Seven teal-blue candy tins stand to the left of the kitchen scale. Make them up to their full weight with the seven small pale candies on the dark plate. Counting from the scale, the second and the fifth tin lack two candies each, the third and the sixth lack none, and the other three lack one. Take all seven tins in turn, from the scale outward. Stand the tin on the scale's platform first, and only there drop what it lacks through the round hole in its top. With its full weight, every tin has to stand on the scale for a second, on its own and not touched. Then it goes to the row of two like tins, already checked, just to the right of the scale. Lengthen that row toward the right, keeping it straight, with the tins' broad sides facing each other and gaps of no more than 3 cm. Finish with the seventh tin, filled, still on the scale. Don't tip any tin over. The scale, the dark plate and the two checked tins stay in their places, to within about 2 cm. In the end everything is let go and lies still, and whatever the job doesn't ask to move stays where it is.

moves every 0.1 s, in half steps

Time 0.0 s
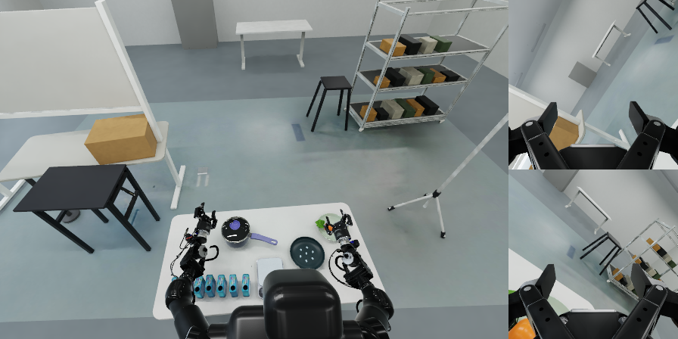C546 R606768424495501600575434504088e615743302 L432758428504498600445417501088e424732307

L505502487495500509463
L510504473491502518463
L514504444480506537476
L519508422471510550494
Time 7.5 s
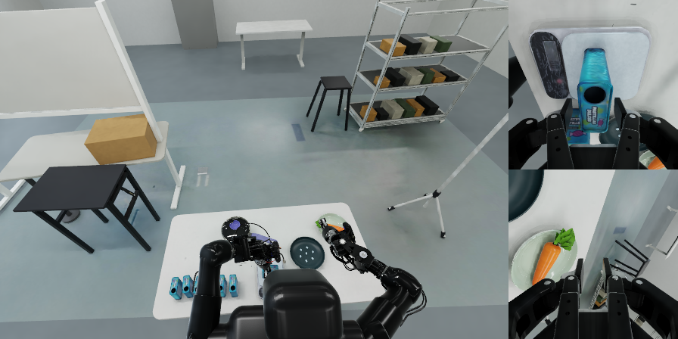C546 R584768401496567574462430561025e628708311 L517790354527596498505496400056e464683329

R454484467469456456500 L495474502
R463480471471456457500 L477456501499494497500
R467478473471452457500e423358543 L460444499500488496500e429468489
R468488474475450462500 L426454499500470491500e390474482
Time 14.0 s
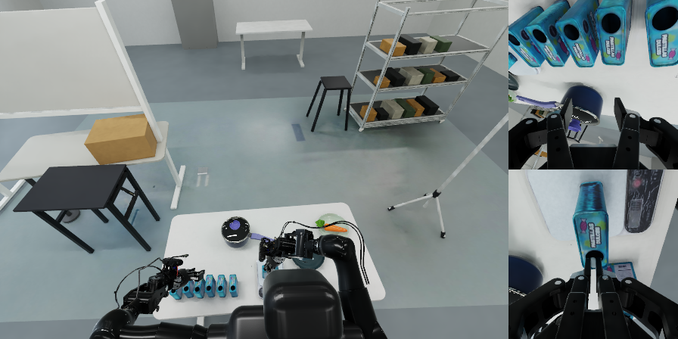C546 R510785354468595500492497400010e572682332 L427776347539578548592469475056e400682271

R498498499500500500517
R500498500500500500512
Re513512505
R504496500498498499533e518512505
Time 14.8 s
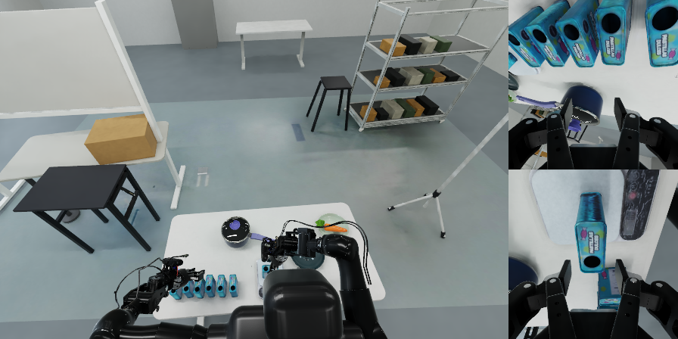C546 R514783353470595497499496400055e575681333 L427776347539578548592469475056e400682271

R514492508501494498500e517502502
R508494506e516506504
hold
hold
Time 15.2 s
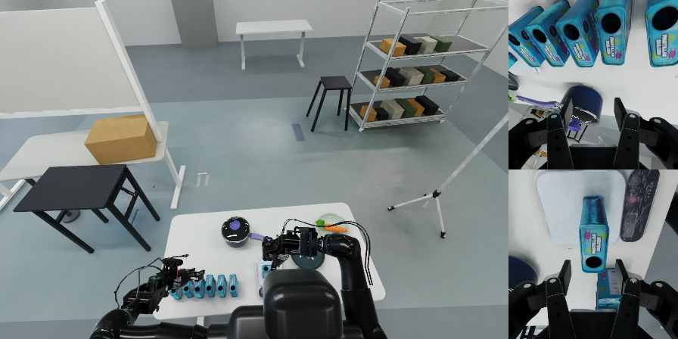C546 R515782354471596496501497400055e576681333 L427776347539578548592469475056e400682271

hold
hold
hold
hold
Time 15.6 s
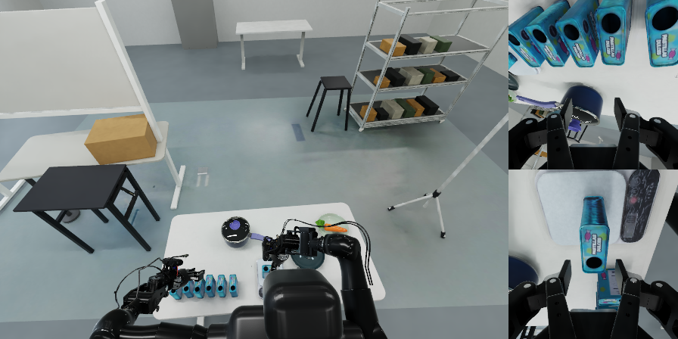C546 R515782354471596497501497400055e576682333 L427776347539578548592469475056e400682271

hold
R500512500 L510504494498498504492
R500524500 L521508491496494507492
R500540500 L545512479493490512495
R501550503 L562518469489488517500
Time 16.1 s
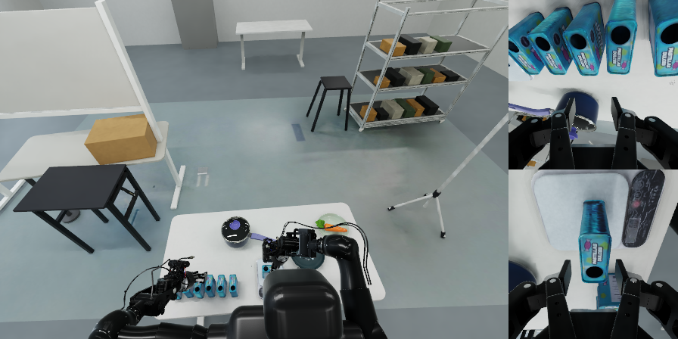C546 R516788354471596497501497400055e576685334 L432779344529583547596476484048e400682273

R500540500 L577520462484490517500
R500526500e506530506 L580522461483492518500
R499512502500500500460e512522504 L583526456480492516500
R498504499500502500460 L582530453476492515500
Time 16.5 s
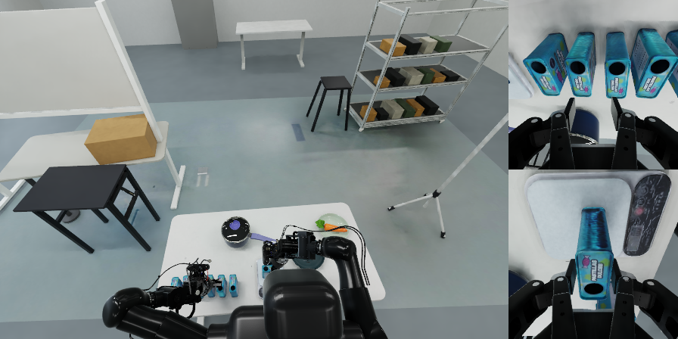C546 R516793354471596496501497400043e576691335 L445782338514590540599486496048e403679287

R499500502502500501460 L582530453475494514500
R500500500500500500464 L582530453476496512500
R499486502500500500464 L578528455477496508500
R499472502500500500464 L575528456477496506500e606502595
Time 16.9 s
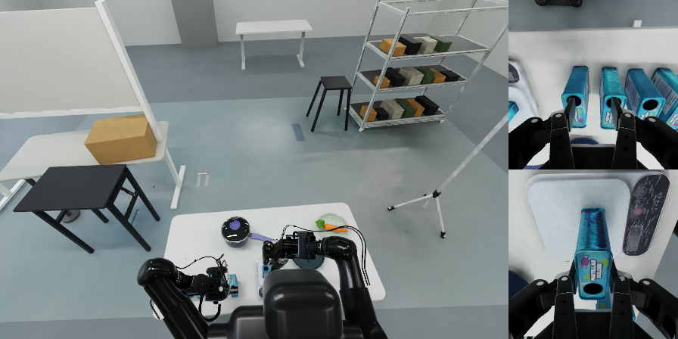C546 R516793354472596497501497400036e577690335 L460788328504597524600494507048e419681312

R498462504e517486498 L555518477485498503500
R499462502e517486498 L539510491492500502500
R496478500 L516506495e534494518
R497492501 L505504498e520490509
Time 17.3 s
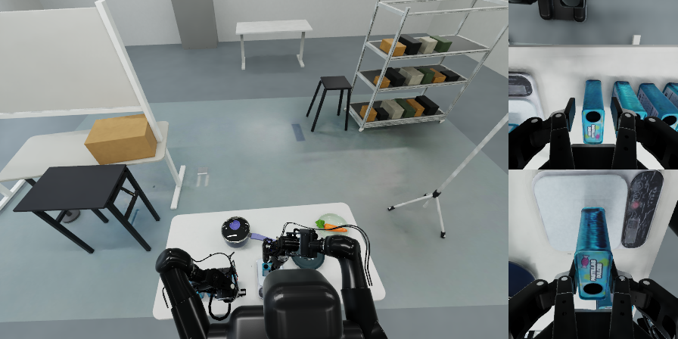C546 R516786354471596497501497400036e579688334 L468791324502599515600497509048e430681320

L500500504
L500500504
hold
hold
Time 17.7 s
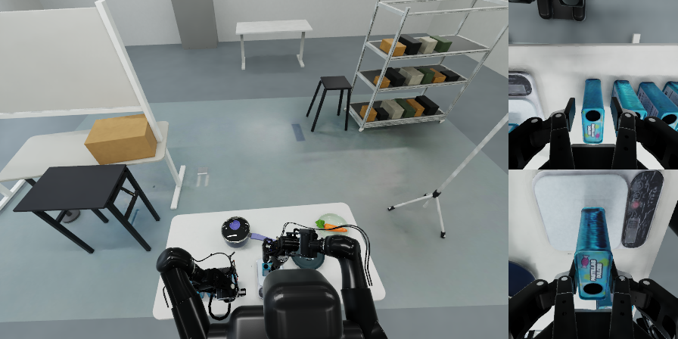C546 R516786354471596497501497400036e579688334 L468791324502599516600497509048e431681321

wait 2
R511498506500510500490 L500508500
R521500511500520500490 L500516500
R546504524500538500490 L499526511503500499500
R565506530499554502490 L498534524504500500500e541506522
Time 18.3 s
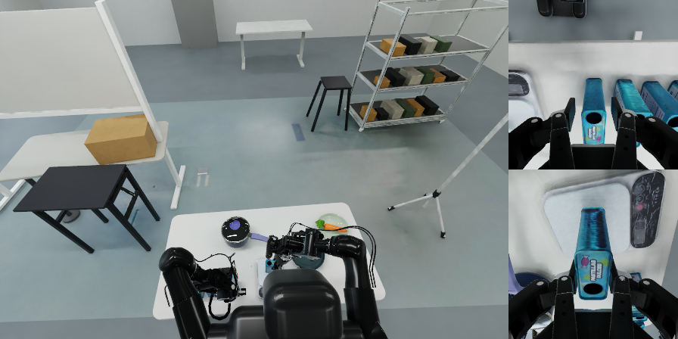C546 R520786357471596502485497401036e584688334 L468794326502598517600496508048e432683322

R579506535500562500490 L496530541508500502500e550498522
R580506533498564499490 L498520560514502503500
R580506533498564499490e550498488 L497512553512500502500
R580506533500564500490e541492488 L496508541509500500500e528494508
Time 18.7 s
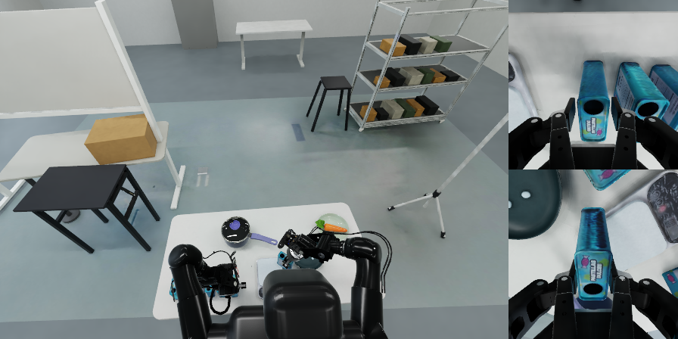C546 R539787365476596516436496423036e598689332 L467799336501597525600496509048e439684325

R582504530503564499490 L498504529e530488507
R582502521501566498490 L499500522506502501500
R582504507498566499490 L500500509502500501460
R582504503500564500490 L499500502500500500460
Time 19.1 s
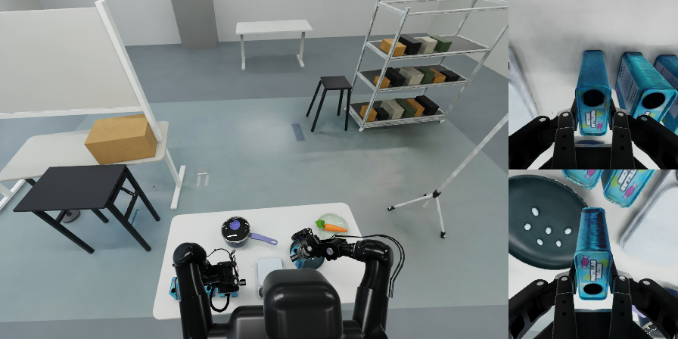C546 R556787368486596526407497463036e606688329 L467799339501596527600496508036e443682326

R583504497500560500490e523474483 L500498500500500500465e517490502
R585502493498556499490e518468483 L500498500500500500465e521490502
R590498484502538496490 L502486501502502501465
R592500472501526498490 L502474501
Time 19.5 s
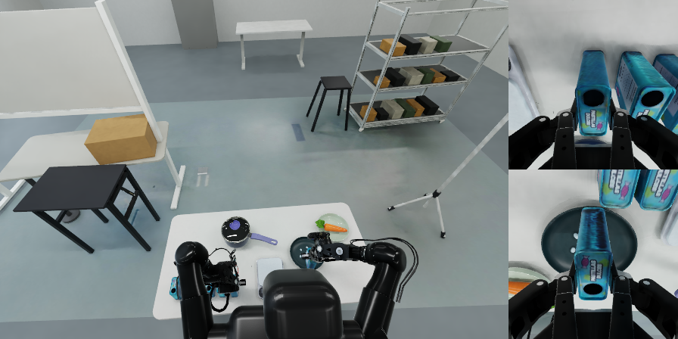C546 R573787365496596529400497497036e612683324 L467797339501596527600497508036e445679326

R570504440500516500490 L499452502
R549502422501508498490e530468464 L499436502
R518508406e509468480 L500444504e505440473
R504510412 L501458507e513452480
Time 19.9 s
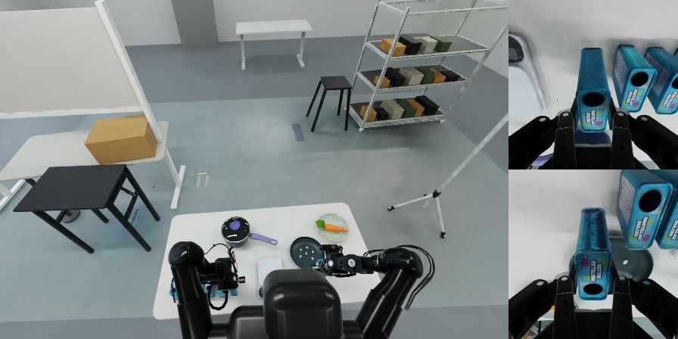C546 R581788349498595530400497503036e618679318 L467787339501596527600496508031e444670322

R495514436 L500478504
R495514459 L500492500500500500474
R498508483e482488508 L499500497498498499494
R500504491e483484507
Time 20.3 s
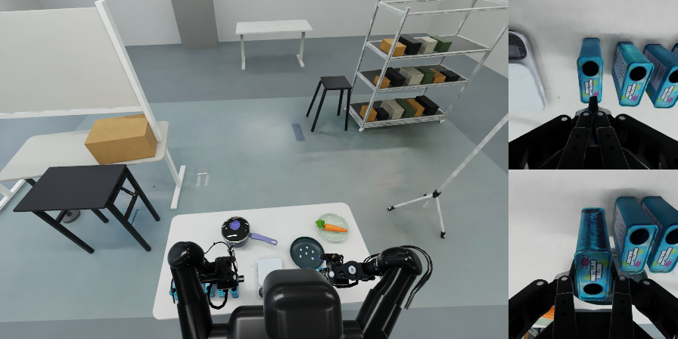C546 R580790342498596528400497503036e618679319 L467785340501596527600496508000e444668320

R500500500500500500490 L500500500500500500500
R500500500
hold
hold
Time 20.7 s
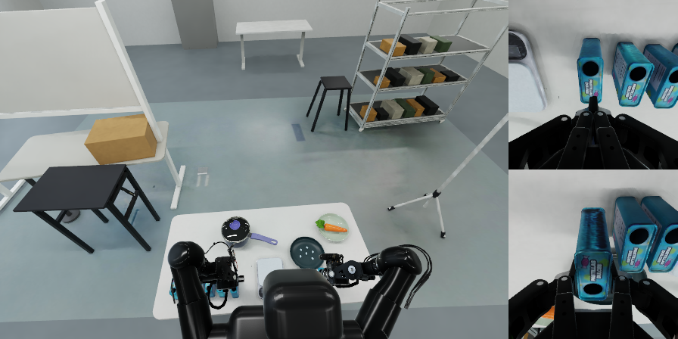C546 R580790342498596528400497503036e617678319 L467785339501596527600496508000e445668320

hold
R502512501501498498490 L500502500500500500540
R501526503 L500504500500500500540
R503544499 L501508498500500500540
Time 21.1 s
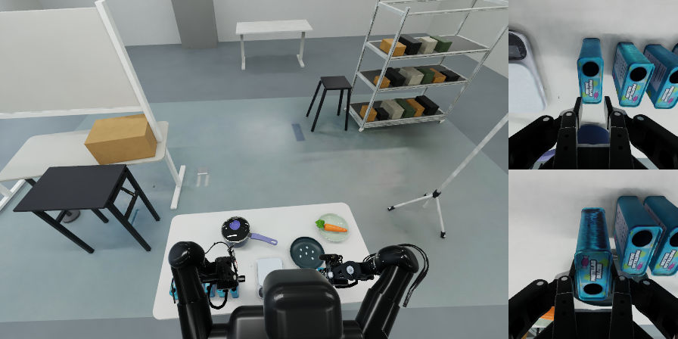C546 R580793343498596529400497502037e615680321 L467786339501596527600496508037e445668321

R503552499e459520535 L502510496500502500529
R505540496e455506530 L503512495500502500516e517506507
R505520498 L502514496500500500506e519506508
R502508501503498499514 L504514497
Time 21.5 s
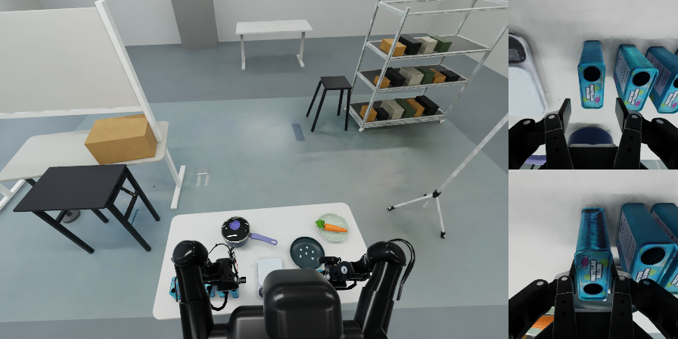C546 R581800343498596530400498502037e609682326 L468788339502596528600496508059e447669322

R500504500502500501507 L504514497
R500502496498500499505e472486510 L503520495500502500500
R500500496e467482512 L502528496
R502476505 L500540496
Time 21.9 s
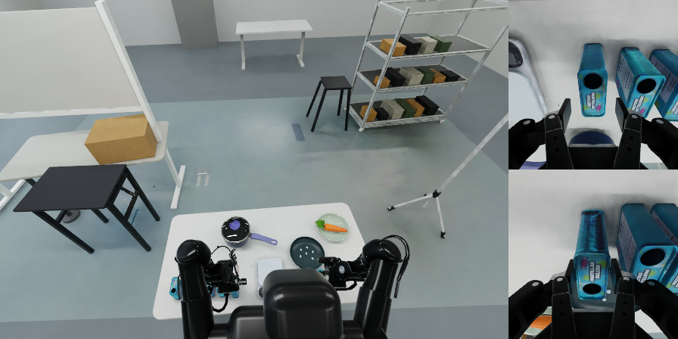C546 R581799343499596529400498502044e606680326 L468793339502596528600496507059e449674324

R501454507 L502546496
R498444512 L500536496
R498442512e486438475 L500524496
R499466506e477456488 L501512498497500501460
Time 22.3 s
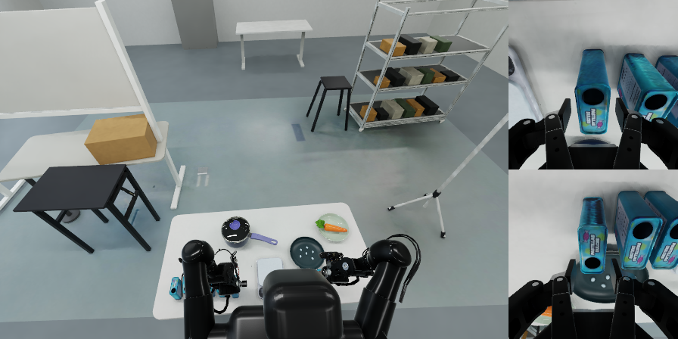C546 R580790344498596529400498502044e607671322 L468799338502596528600496507052e450679327

R500488504 L501504498497500501460
L500500500500500500460
L500498500500500500465
L500486500500500500465
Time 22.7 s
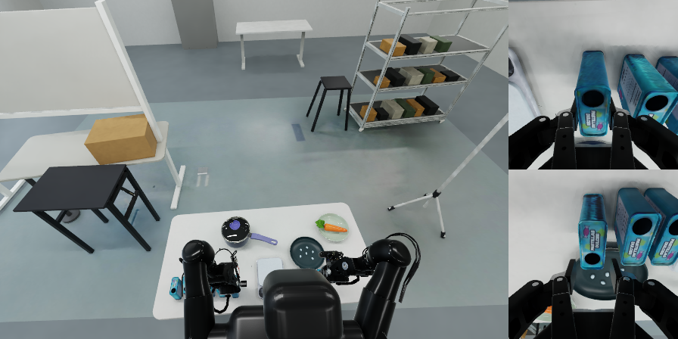C546 R580789345498596529400498502044e605669322 L468799338501596527600497507036e450679327

Re476488503 L500474500500500500465
Re476488503 L501452503
L501436503
L502444505
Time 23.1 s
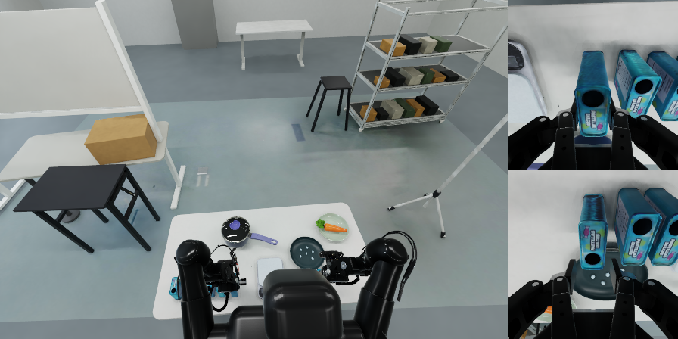C546 R581789345499596529400498502044e603668322 L468789338501596526600497507036e449671323

L502458505
L501478503
L501492503
hold
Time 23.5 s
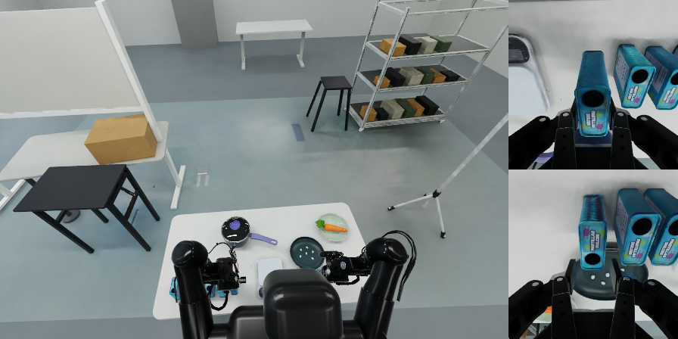C546 R580789345499596529400498502044e603668322 L468786338501596527600497507036e448667321

hold
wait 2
L510500503500510500490
L520500506500520500490
L539500516502538501490
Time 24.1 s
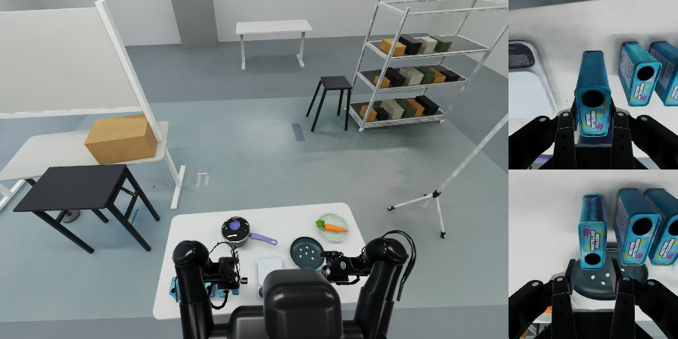C546 R580789345499596529400498502044e602668322 L472785339505596526600497495036e449666321

L554500522502554501490
L564500525500562500490
L566500526500562500490
L567500527502562501490
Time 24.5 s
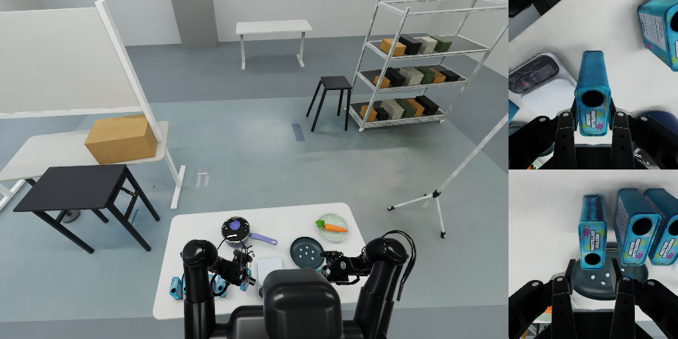C546 R580789345499596529400498502044e602668322 L485785344516596521588496452036e456666322

L568500525502564501490
Re488496501 L569500523503564499490e518514509
Re487494502 L568500525503564499490e511520513
L567502522498562499490
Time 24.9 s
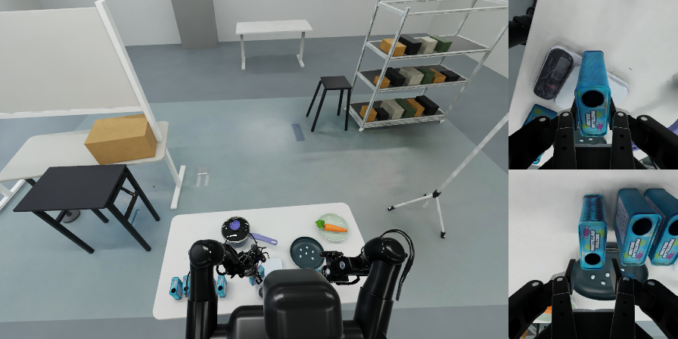C546 R581789345499596529400498502044e601667322 L500785349525596512555496416036e461669323

L566502524500562500490
L565508523500560500490
L564514520500558500490e521550520
L549522515500542500490e508554520
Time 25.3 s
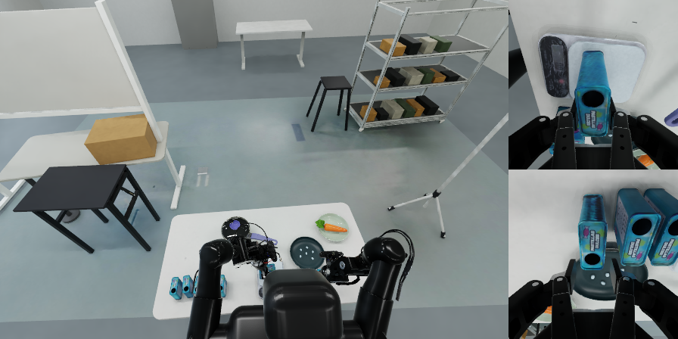C546 R580789344499596529400498502044e601667322 L514786353527596501514497401036e467675326

L536526510498526499490
L518522500499516502490
L510514498e486524509
L501508498500502500521e473522508
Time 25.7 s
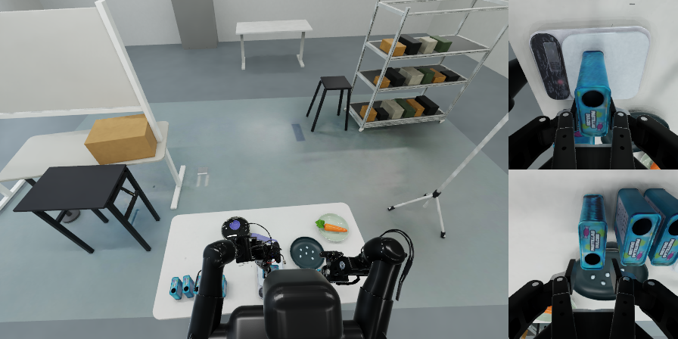C546 R580789345499596529400498502044e601667322 L517790354526597498503497400036e468681328

L499502502499496497521
L499500502498498499517
hold
L497488501e478502502
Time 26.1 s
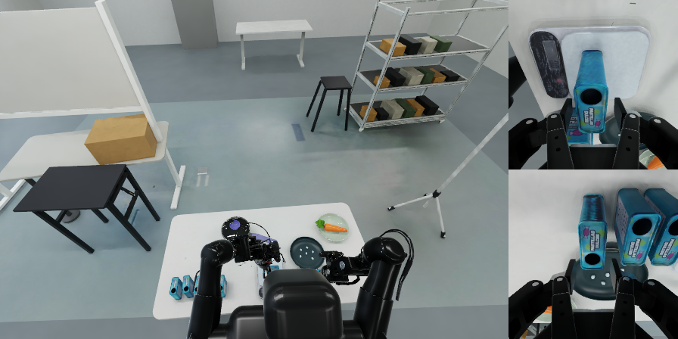C546 R580789345499596529400498502044e601667322 L517789354527596498504497400056e465682328

L494476499e470496500
L476458498499492497500
L458446498500486496500
R499502515499492502500 L425454501498470490500
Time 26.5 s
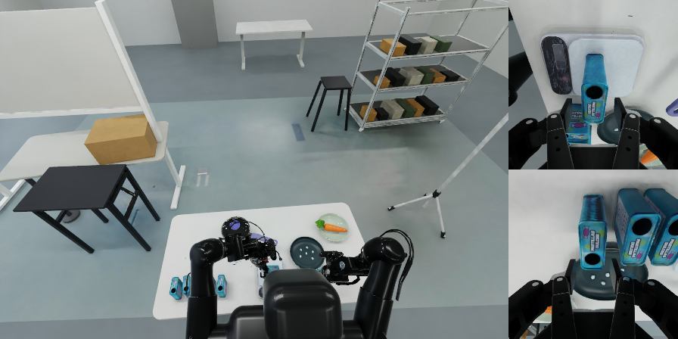C546 R580789345499596529400498502044e601667322 L513783353528596499508496400056e458678327

R497504530497482501500 L397470497496456486500
R499508565496466498500 L376484495497446485500
R498514589492452498500 L372488493499444481500
R501532596493452496481 L367492490497442480500
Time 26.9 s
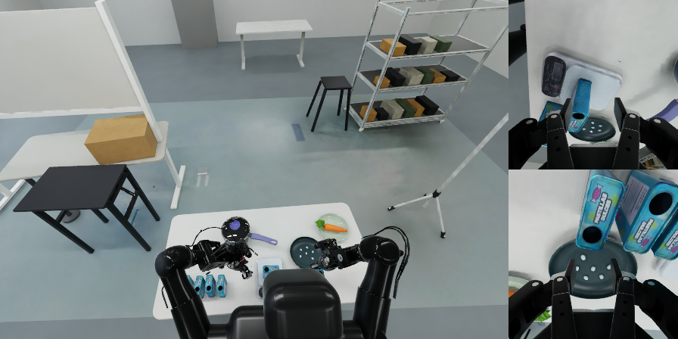C546 R579791359490597523404497472040e598671325 L486778352538592511546491412056e430674316

R501546591496456495481 L367492490497440480500
R498562576493460496489 L368492493500440479500e385518393
R499568570493464496500 L368492493500442479500e399524383
R501556546495476497500 L364494491500440479500
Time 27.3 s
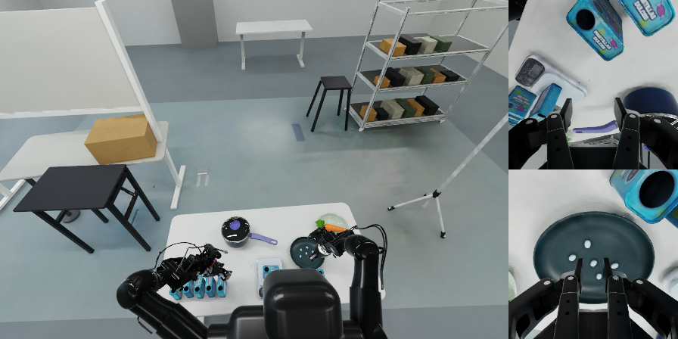C546 R578802375487598515416497446026e592684332 L458777350543586527576482437056e409677296

R500538530499486497500 L367492490502442479500
R502520513499492497500 L370492492504444480500
R504508502 L374494494505446482500
R503502499 L405496495503460486500
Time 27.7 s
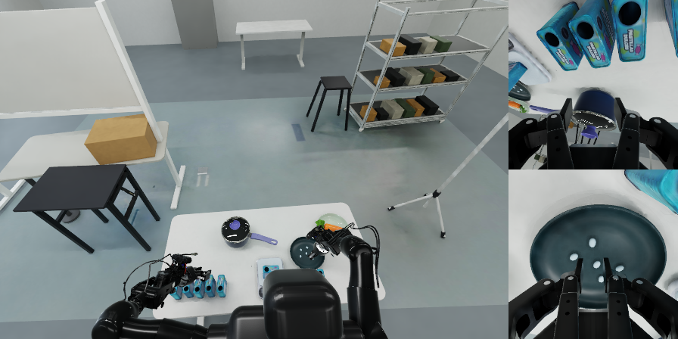C546 R578806378487598514419498442026e590690334 L433776348541580544590472468056e400681276

R504502497 L437496496503474490500
R503502499 L471498498502488496500
L489500499
hold
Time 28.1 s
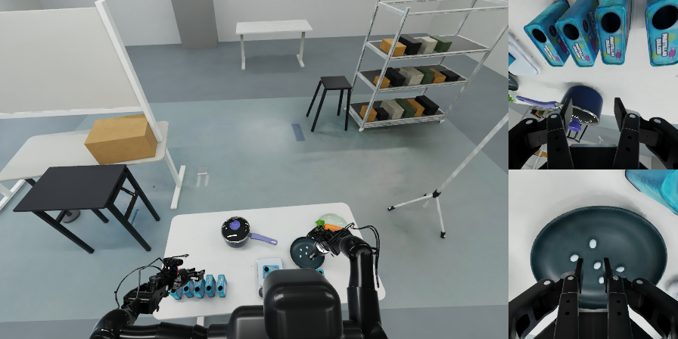C546 R578806377487598514419498442026e590690334 L427776347539578548592470475056e400682271

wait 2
R501508498
R501516498
R500532500
R499542502
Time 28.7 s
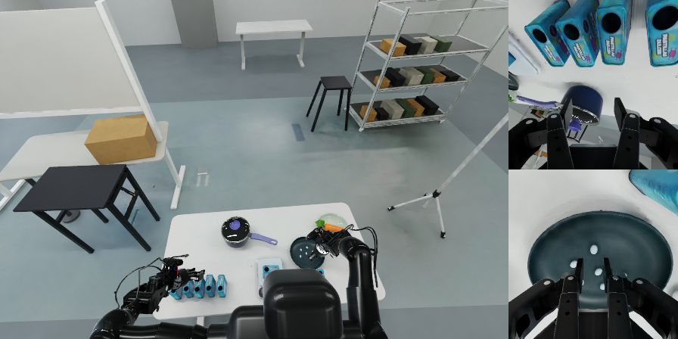C546 R579810377488598514419498442026e590694334 L427776347539578548592469475056e400682271

R498542499
R496536498
R496524500
R497514501
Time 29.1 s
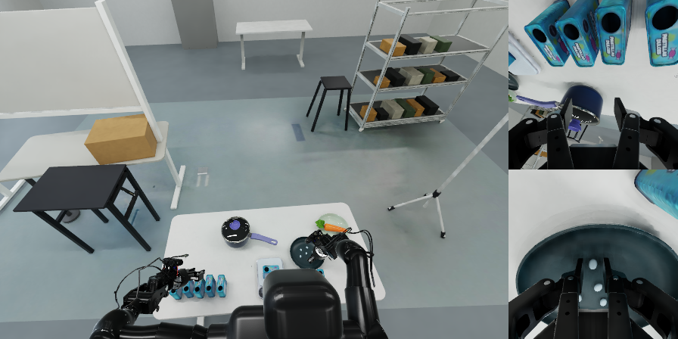C546 R579817377488598514419498442026e589700335 L427776347539578548592469475056e400682271

R496504503499502502474
R497502501499502502474
R497500501502500501487
R497500501502500501492
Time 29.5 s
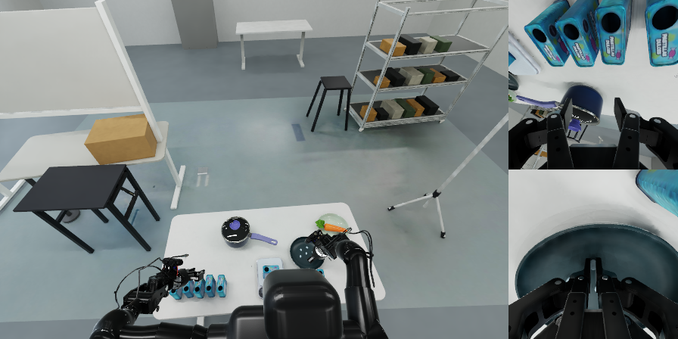C546 R579817377487598514418498442008e589700335 L427776347539578548592469475056e400682271

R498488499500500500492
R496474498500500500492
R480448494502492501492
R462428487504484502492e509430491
